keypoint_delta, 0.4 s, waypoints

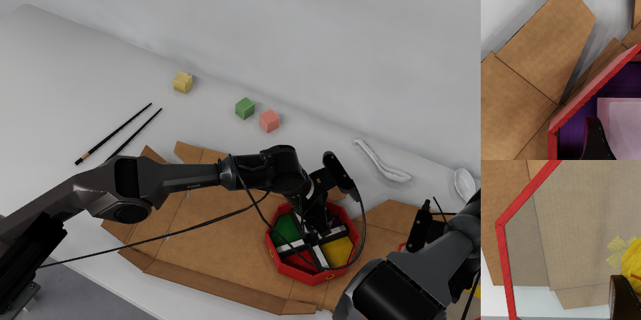R 349 866 412, 3 100 3, 42 -4 91, 24. L 155 939 580, 39 91 15, 36 0 -93, 43. Camera 984, 0 79 61, 100 0 0

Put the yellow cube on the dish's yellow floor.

R500500500506499513494500487 L475469531505499503493500508
